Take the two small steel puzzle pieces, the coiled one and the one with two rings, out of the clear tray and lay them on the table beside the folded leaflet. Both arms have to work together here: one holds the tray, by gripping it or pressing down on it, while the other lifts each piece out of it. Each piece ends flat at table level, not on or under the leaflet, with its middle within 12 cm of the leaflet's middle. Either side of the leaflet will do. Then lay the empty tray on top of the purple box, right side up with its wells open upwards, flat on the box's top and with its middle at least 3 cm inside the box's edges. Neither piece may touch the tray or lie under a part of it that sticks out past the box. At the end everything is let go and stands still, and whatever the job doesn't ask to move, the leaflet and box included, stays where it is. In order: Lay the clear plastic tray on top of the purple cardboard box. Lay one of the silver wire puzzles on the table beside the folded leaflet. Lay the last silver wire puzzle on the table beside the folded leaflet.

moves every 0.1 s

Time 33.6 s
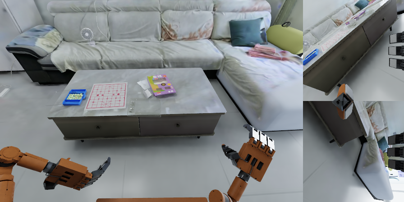C542 R613679357489580559401495487114e607641242 L399689341469525592595502532121e386639248 E500541

R498502504498499499500 L501501502501502502500
R493504507496498499500 L500502504502503504500
R492507514493498497500 L501503507503505508500
R491509519490497495500 L502503510504508510500
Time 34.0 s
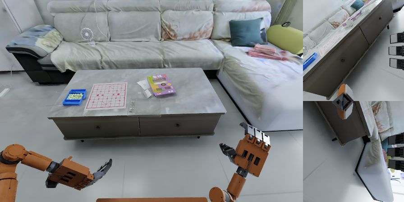C542 R611682362491585552401499485114e608641243 L401690343474520594597508525121e386639249 E500541

R488509524488495494500 L503503514506511513500
R486509526486494492500 L503503516507512515500
R485507525486493491500 L503502516507513516500
R485506524487492491500 L503500516508513516500
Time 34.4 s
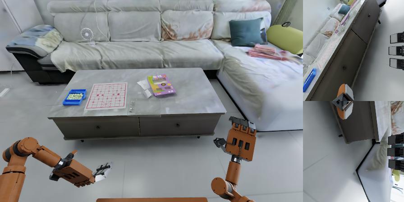C542 R607685373499595532403508476114e612640247 L404691350490506599596527508121e383637253 E500541

R486503522488492489500 L502498517508513515500
R485501521489491488500 L502497517508514515500
R485498519490491487500 L502496517508515516500
R486496518491491487500 L503495517509515516500
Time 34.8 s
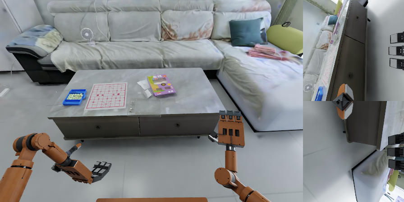C542 R603685383516597517410521462114e616638251 L406689357512495599587548492121e380635257 E500541

R486494517491490486500 L503493518509515516500
R487492516492490485500 L503492517509515516500
R487490515493490484500 L504491517509515516500
R488488514494490484500 L505490517509515516500
